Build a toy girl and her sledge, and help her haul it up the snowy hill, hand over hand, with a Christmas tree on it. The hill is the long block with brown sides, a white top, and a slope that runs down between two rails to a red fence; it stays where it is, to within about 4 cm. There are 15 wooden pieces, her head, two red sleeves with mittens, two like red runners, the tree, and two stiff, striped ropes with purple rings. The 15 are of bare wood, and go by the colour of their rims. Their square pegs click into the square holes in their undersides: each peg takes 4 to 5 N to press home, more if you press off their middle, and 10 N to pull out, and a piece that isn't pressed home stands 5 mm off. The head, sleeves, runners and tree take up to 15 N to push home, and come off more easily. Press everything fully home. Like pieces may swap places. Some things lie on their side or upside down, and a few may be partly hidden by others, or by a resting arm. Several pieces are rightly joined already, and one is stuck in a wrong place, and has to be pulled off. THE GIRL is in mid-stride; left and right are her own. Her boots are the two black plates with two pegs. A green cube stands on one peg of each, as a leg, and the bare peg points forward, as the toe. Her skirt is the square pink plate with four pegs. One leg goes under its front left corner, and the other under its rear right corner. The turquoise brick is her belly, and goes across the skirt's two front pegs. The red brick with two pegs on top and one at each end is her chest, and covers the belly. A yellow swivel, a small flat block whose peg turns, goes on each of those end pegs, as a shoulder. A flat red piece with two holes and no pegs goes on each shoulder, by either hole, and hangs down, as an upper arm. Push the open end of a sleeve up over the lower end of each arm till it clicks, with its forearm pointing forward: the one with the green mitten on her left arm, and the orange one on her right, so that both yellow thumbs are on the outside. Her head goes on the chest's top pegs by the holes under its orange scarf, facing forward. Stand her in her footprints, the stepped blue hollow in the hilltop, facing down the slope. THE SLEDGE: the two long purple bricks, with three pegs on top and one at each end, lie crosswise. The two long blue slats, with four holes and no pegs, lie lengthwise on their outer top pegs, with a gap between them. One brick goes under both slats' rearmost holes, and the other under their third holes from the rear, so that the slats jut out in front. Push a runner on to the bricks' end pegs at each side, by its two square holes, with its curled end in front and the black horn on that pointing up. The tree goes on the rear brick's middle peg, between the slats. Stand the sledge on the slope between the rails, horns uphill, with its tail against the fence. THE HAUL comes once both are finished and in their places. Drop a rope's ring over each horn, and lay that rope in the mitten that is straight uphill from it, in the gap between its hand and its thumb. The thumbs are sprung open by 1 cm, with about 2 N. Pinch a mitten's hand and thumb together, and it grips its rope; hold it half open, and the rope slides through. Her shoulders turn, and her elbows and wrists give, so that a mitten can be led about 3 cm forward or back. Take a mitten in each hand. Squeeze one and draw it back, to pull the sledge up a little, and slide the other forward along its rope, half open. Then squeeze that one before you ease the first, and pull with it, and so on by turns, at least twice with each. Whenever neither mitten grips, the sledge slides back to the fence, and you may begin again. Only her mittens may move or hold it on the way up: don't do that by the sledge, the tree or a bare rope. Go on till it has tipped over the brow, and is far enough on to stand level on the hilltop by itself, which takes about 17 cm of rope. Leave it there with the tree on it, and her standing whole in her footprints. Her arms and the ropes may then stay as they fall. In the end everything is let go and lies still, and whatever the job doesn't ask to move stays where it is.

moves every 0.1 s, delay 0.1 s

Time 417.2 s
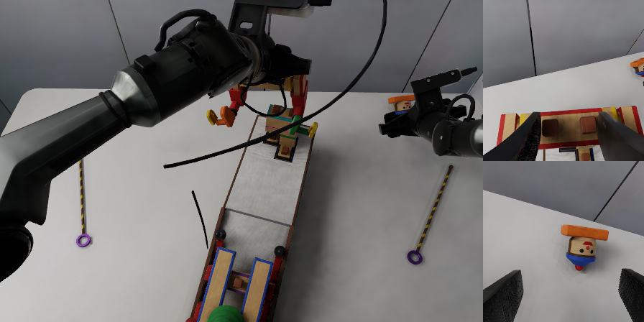C554 R596645390509558581596474508077 L513592366529563572595486474044

R511513526520500513500 L518539502
R503505525512499507500 L507527502
R502497518506500502500 L502514501
R500494511504500501500 L501506501
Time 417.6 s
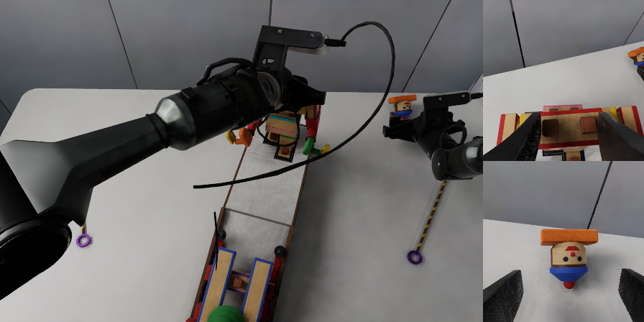C554 R603654397506540592599488499077 L521607366531563572595486472044

R500495506 L499499502502500501490
R499497504 L498494502502499501490
R499497504 L497495502
R499496503 L497495502
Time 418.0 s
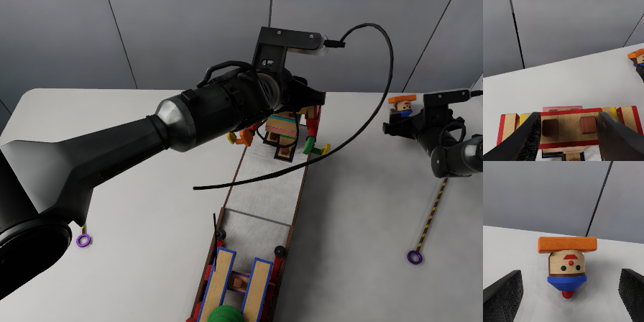C554 R603653399506538592599488498077 L521607366531562572595485472044

R499496503 L498495502
R500496503 L498495502
R500496503 L498496502
R500496503 L497496502
R500496503 L498496502
R500496503 L498496502
R500496503 L497496502
R499498502 L497496502
L498496502
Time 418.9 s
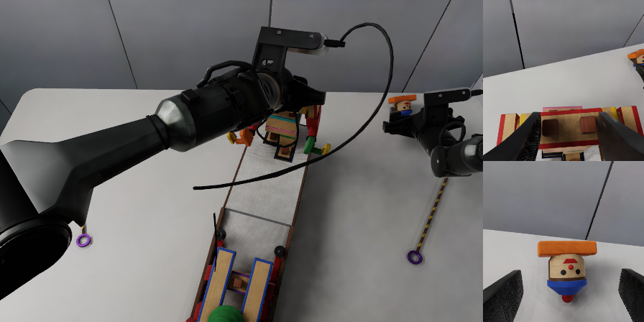C554 R603653400506537593599488498077 L521607366531562572595485472044

L498496501
L498496501
L496494502503500502490
L495492503504500502490
L495492503503500502490
L496493502503500502490
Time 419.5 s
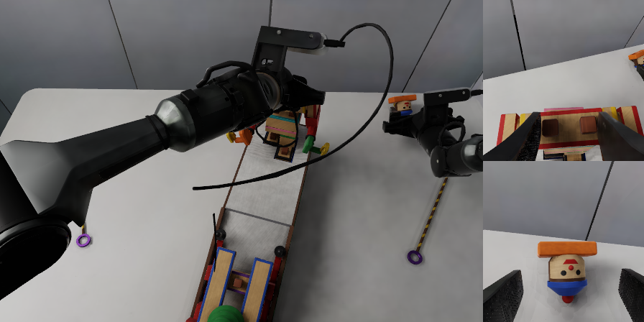C554 R603653400506537593599488498077 L521607367531561573595486472044

L499497500501500501490
L501499499
hold
hold
hold
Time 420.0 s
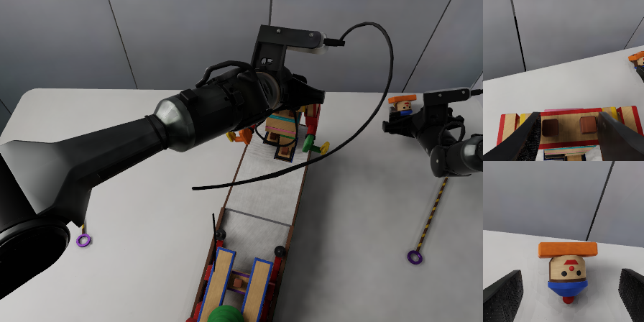C554 R603653400506536593599488498077 L521606367531561573595486472044

hold
L500506500500500502490
L501513500500501503490
L502516499
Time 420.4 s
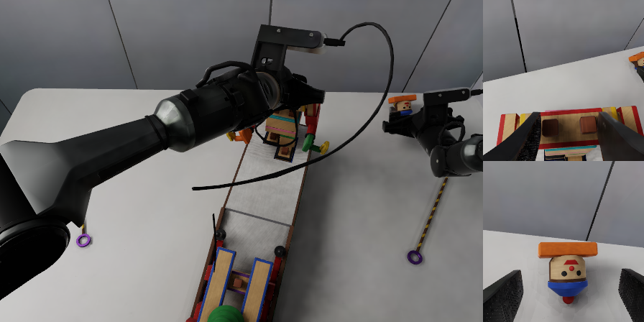C554 R603653400506536593599488498077 L521606367531560574595486472044

L502517499
L503519499
L503520499
L502520499
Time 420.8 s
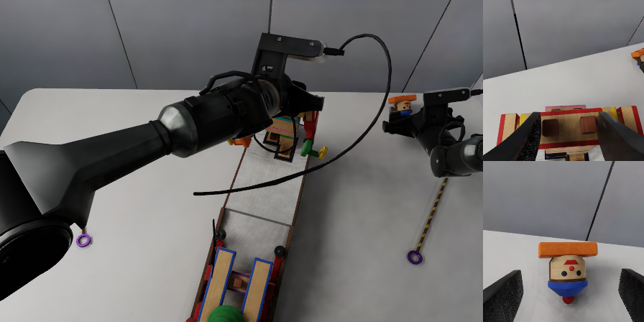C554 R603653400506536593599488498077 L521609367530560574595487471044

L501519499
L501517500498500502490
L501515500497499503490
L503514501496499503490
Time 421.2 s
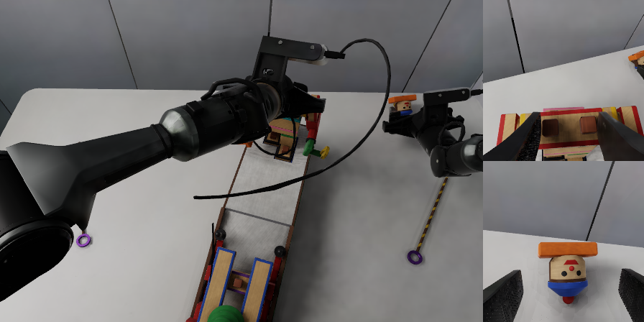C554 R603653400506536593599488498077 L522609367532558575594487470044

L505513501496499503490
L505510501497499503490
L506509501498499502490
L506510501497500504490
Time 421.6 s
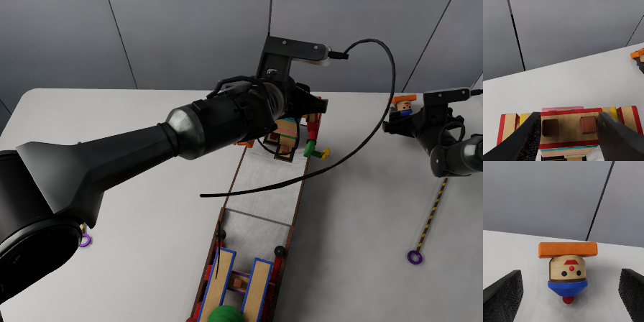C554 R603653400506536593599488498077 L523610367530560574595488471044

L506510501495500505490
L506511501494500506490
L505513500494500507490
L503515499494500508490
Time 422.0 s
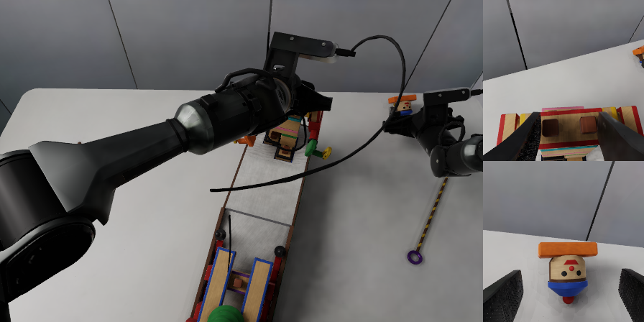C554 R603653400506536593599488498077 L524610368528563573595491471044

L502517499493500509490
L501518499493500509490
L501519498493500509490
L496516500495499505490
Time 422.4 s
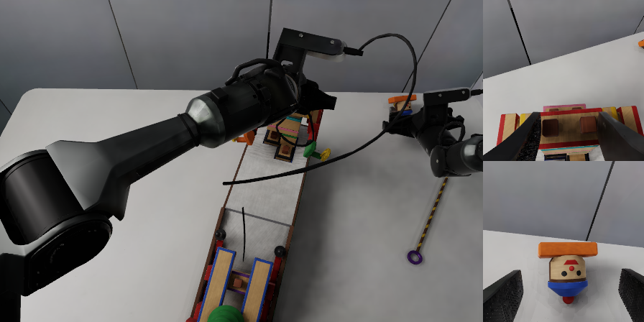C554 R603653400506536593599488498077 L525610368524566571596496471044

L492512503497499502490
L494506502497499501490
L498500499496500501490
L498501499497500501490
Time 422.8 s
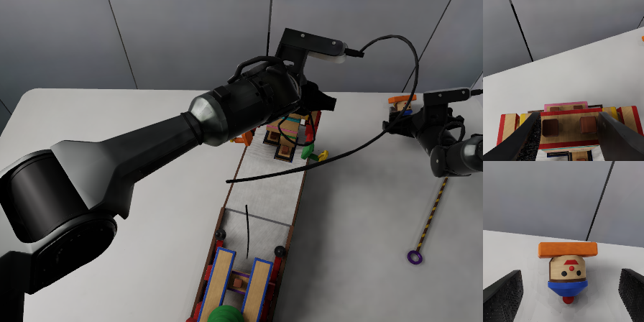C554 R603653400506536593599488498077 L524611368522568569596498471044

L498502500
L499503501
L499503501
L498503501
L498503501
L499503501
L499503501
L499503501
L499503501
L499503501
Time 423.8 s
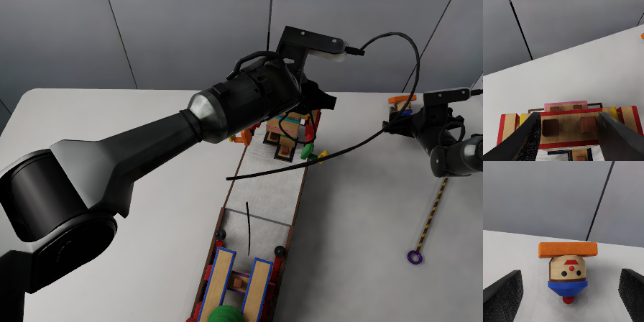C554 R603653400506536593599488498077 L524610368522569569596499471044

L499503500
L499503500
L496526498494498504490
L494550495490497507490
L491563492487497509490
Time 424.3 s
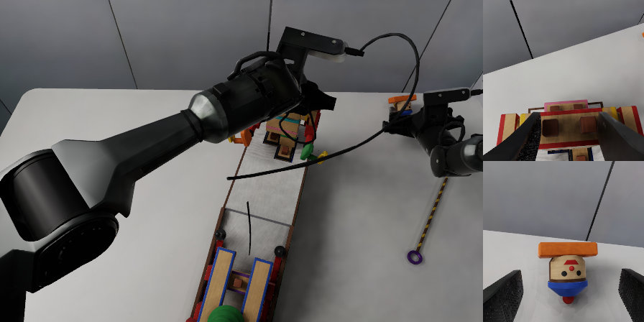C554 R603653400506536593599488498077 L524611368521570568596499471044

L488575489484496511490
L484587486482495513490
L481597482479495515490
L480598481479495516490
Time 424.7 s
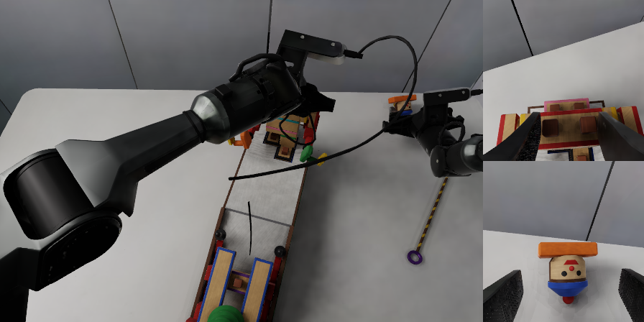C554 R603653400506536593599488498077 L524613368521571568596499472045

L479600480479495517490
L480598480479495516490
L479594481480495516490
L486560489487497510490
L494526496494499505490
L497510500498500502490
L499492502501500500490
L499495501
L500498500
hold
L500498500
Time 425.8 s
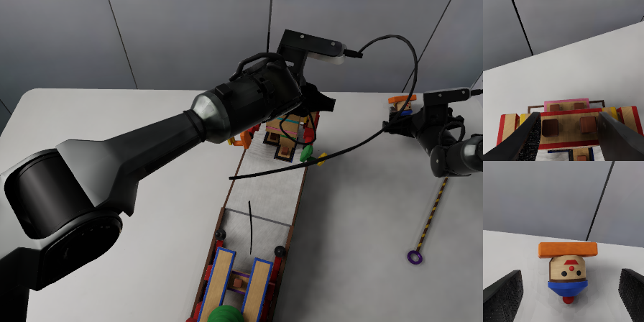C554 R603653400506536593599488498077 L524613368521571567596499472045

hold
L499498501
hold
hold
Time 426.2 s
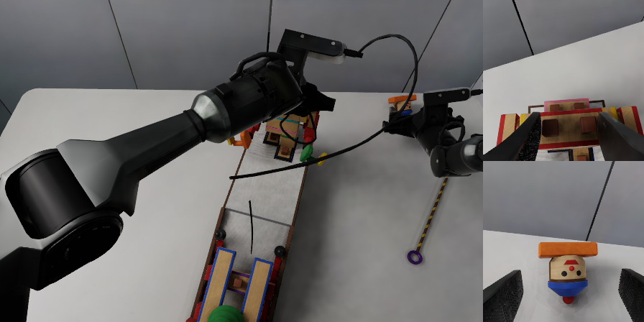C554 R603653400506536593599488498077 L524613368520571567596499472045

L500499500501501500519
L500498500501500500519
L500499500500500500514
hold
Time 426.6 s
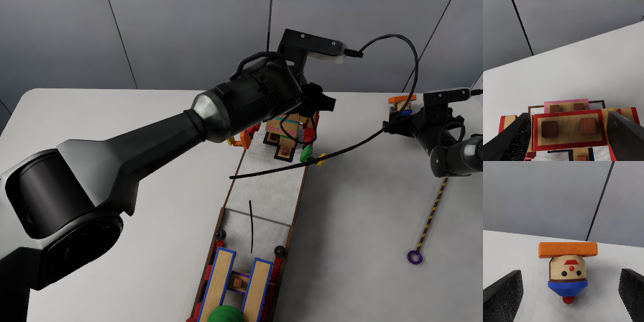C554 R603653400506536593599488498077 L524612368520571567596499472062

hold
L499503499
L499503499
L499503499
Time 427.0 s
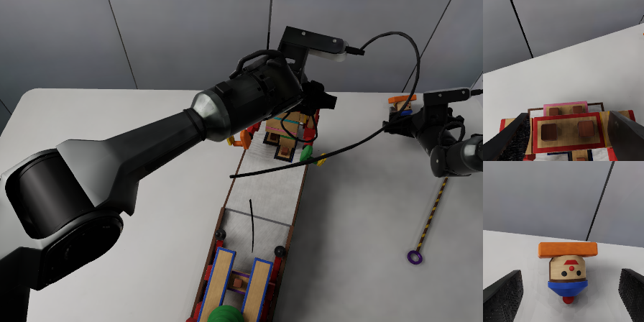C554 R603653400506536593599488498077 L524611368521570568596499472063

L499503499
L499503499
L499503499
L498503499
L498503499
L499503499
L499503499
L499503499
L498503500
L499503499
L499502499
L499503499
R501502507500495502500 L498503500
R501505514500490504500 L498502500
R500508521500490505500 L499502499
R502512524499493504500 L499502499
R501512519498497502500 L499503499
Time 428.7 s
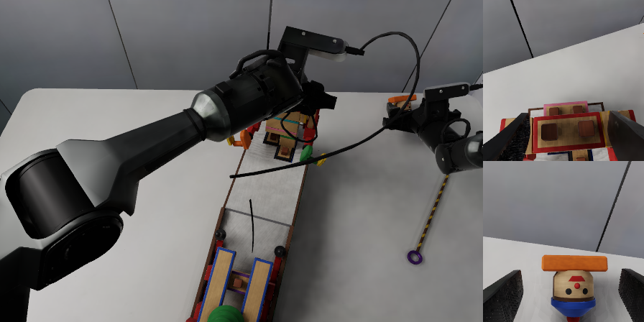C554 R602654406496534594599492507077 L524611368521570568596499472063

R501510514 L499502499
R501507506 L499502499
R501504502 L499502500
R500503500 L499503500
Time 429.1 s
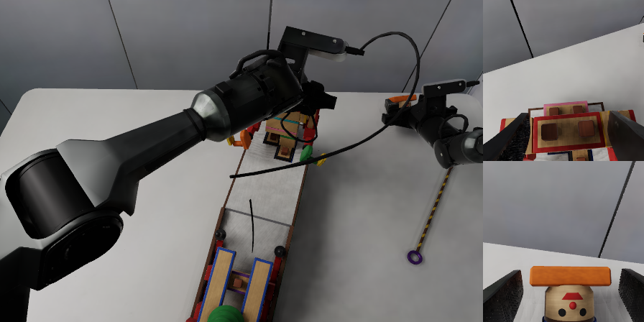C554 R603656410494534594599494508077 L524611368521571568596499472063

R500503499 L499502500
R500503499 L499502499
R500503499 L499502499
R500503499 L499502500
R500503499 L499502500
R500503499 L499502500
L499502499
L499502499
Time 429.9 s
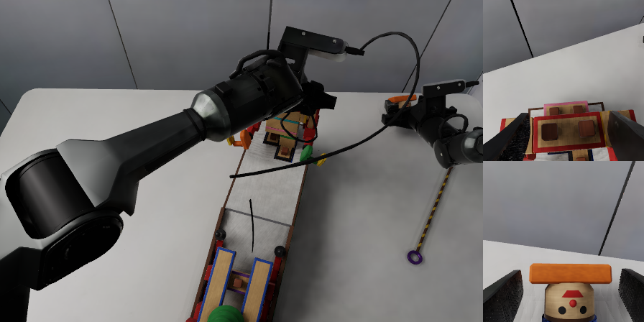C554 R603656410494536593599494508077 L524612368521571568596499472063

L499502499
L499502499
R500500500500500500468 L499502499
R500500500500500500468 L499502499
R500500500500500500481
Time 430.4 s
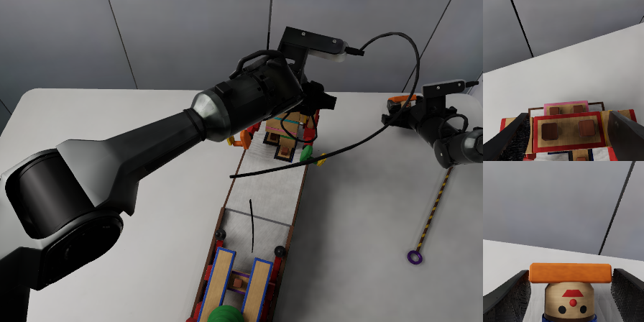C554 R603656410494536593599494508062 L524612368521571568596499472063

R500500500500500500487
R500500500500500500487
R500500500500500500487
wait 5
R500493500 L500497497
R500486500 L499495494
R484466499498495488490 L485489485499499501500
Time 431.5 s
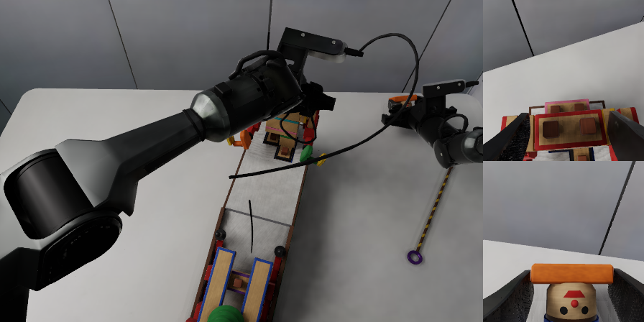C554 R603656410494536593599494508060 L524612368520571567596499472063

R468447499497490477490 L471484477498498501500
R448439494496483462490 L450495477494495503464
R436442489496478453490 L434508483492492504463
R434451480495476448490 L423522486490490505477
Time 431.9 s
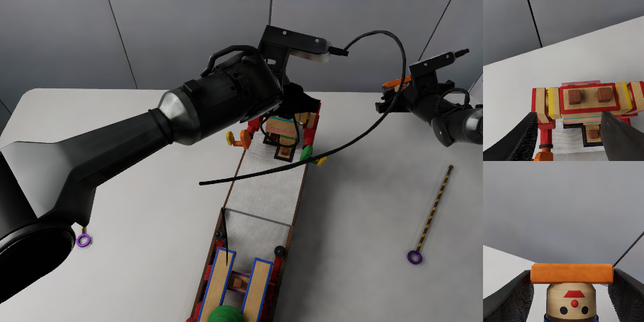C554 R592641411493542591593470521060 L513608361517574566597501474041

R436456474495475447490 L419530487489489506495
R442458465495474446490 L423531484489490505500
R445458460496474447490 L427530482489491503500
R450458455496473447490 L429531482489490502500
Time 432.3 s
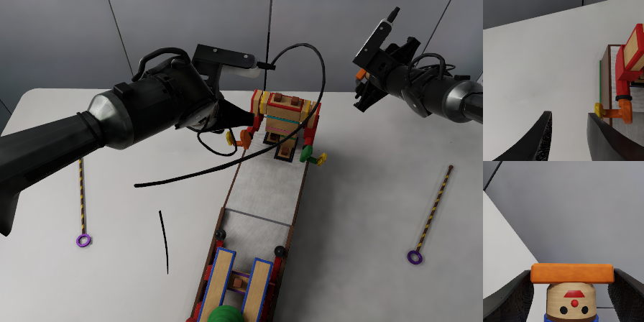C554 R569625404493552585551429548060 L485617356502583556599505488027

R453461451495472448490 L429532482489489501500
R457464449495472449490 L428533484488488500500
R459465449496471450490 L428533486487487499500
R461468453497471450490 L427532489486487498500
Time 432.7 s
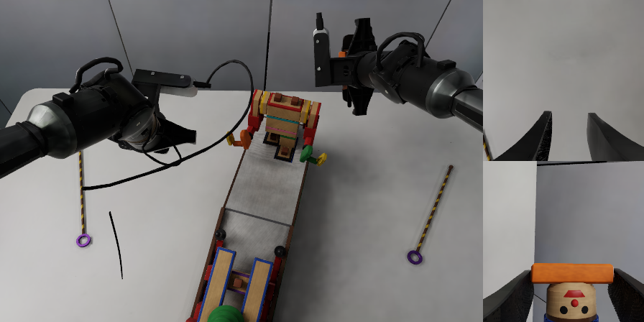C554 R551613389497561579487421560060 L460627350493590543600508501027

R463470457497471450490 L426532492486486496500
R460476465499472449490 L426534491487485494500
R457479470501472448490 L425540488486484492500
R460490475502476452490 L435548486487486492500
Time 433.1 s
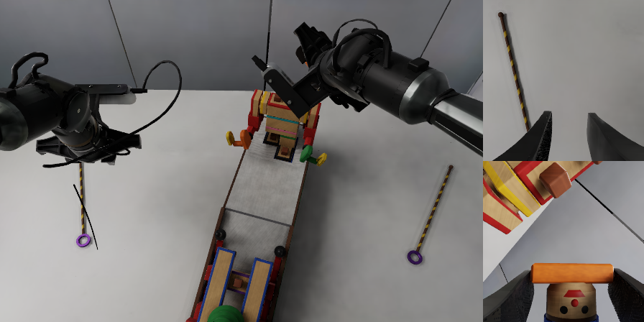C554 R535604376504564577430447548060 L434636347490596527598505518027

R463503478503480456490 L444553487489488491500
R480513487502488472490 L467546494494493494500
R493517495501495485490 L485537500498497497500
R502512500500499494490 L496522504
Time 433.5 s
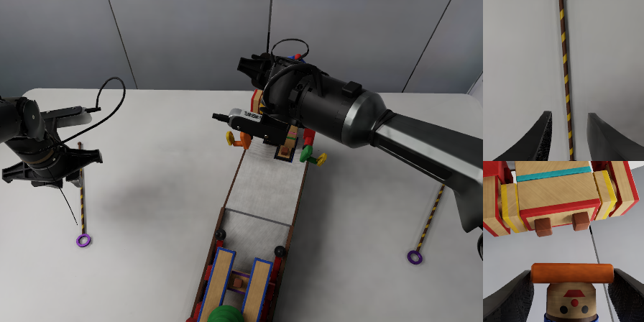C554 R522604369511560580406481527059 L417650343495599514595501531027

R505507501500501497490 L499513504
R506503501 L500504506
R507501501500502499490 L500499507502500499500
R506502501 L500499506
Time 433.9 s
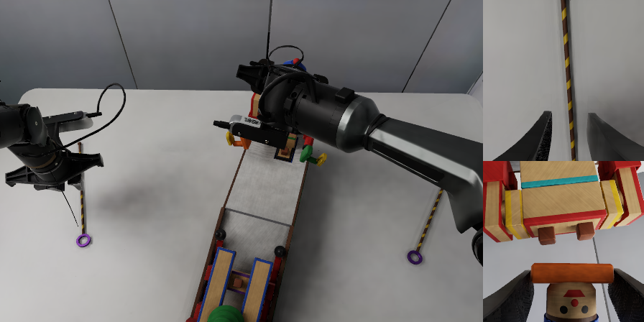C554 R522606369513559580405484527059 L416653344495599515595500531027

R506501500 L500500506
R505501500 L500500505
R505501501 L500500505
R505501501 L500500505
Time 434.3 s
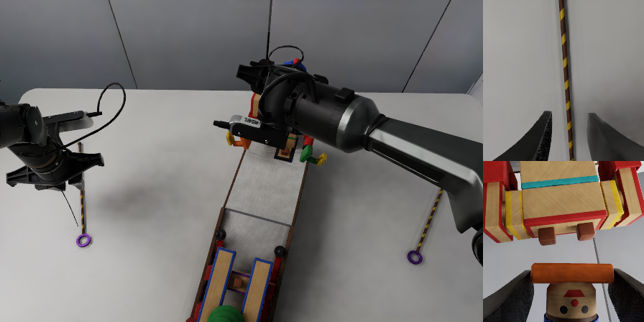C554 R522606369513559580405484527059 L417653344496599515595500531027

R505501501 L500500506
R505501501 L500500505
R505501500 L500500505
R505501501 L499500505
R503501500 L499500505
R503500500 L500500505
R503500500 L500500505
R502500500 L500500505
R502500500 L499500505
R502500500 L499500505
R502500500 L500500505
R502500500 L499500505
R503500500 L499500505
R502500500 L499500505
R502500500 L499500505
R502497500 L499500505
R502494500 L499501504
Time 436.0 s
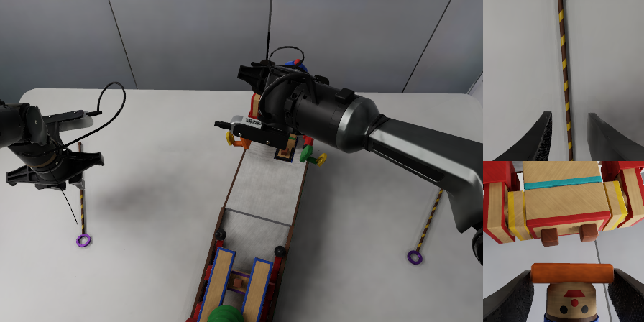C554 R523606369513559580405484528059 L417653344496599516595499531027

R502495500 L499502502
R502495501499500500490 L500502501
R502499502498500500490 L500502500
R503503502497500500490 L500502500
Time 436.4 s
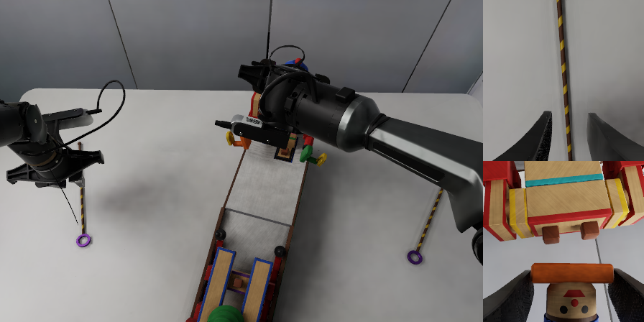C554 R523606370514559579405485528059 L417652345496598517595499531027

R503505501497501500490 L500502500
R502505501 L500502500
R500504501 L500502500
R500502501
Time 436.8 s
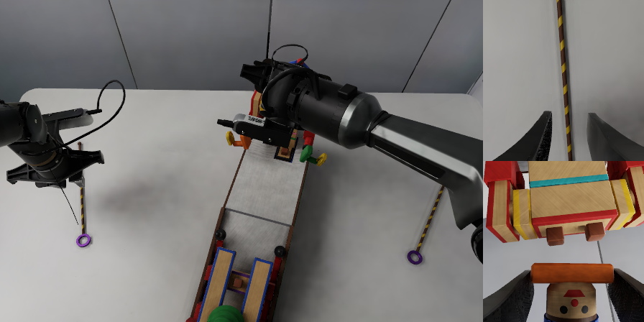C554 R524607370514561578405486528059 L417652345496599517595499531027

hold
hold
hold
hold
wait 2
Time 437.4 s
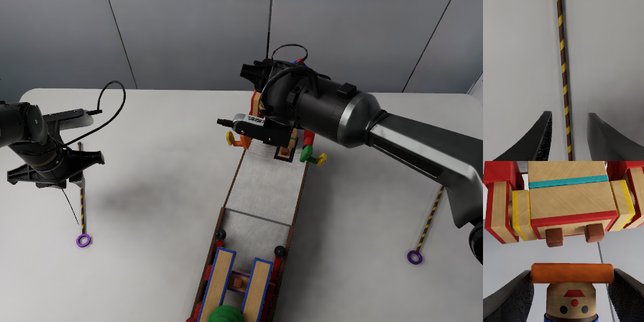C554 R524607370514561578405486529059 L417653345496599516595499531027

hold
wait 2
R499505500
R499509500
R499511500500499501490
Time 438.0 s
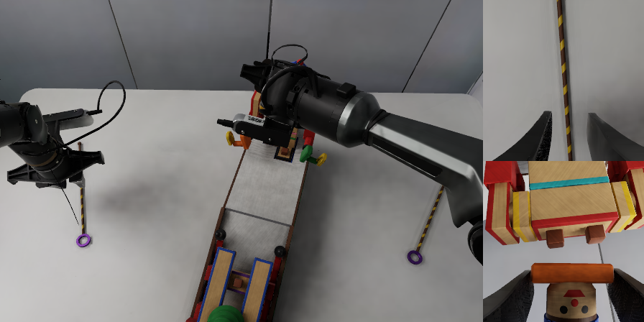C554 R524607370515562577405486529059 L417653345496599516595499531027

R500512500
R499512500
R497512501
R496512500
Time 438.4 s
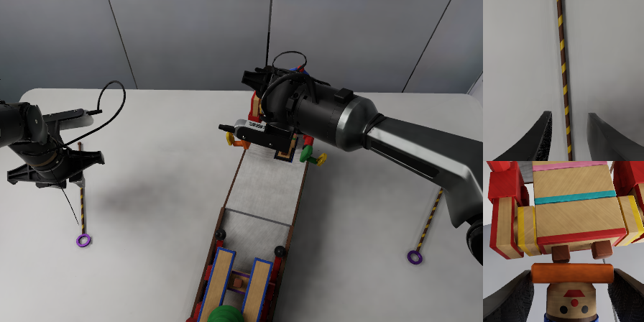C554 R525610370515562577406486530059 L417653345496599516595499531027

R496513499
R493510496
R491507493499500500490
R489508492
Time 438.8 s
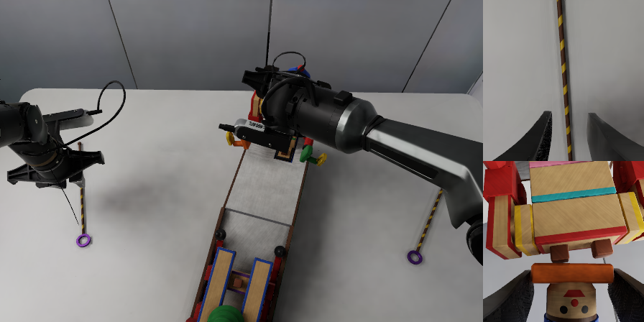C554 R525610370515560578406485530059 L417653345496599516595499531027

R485508491
R485508491
R486509492
R490512493500499498490
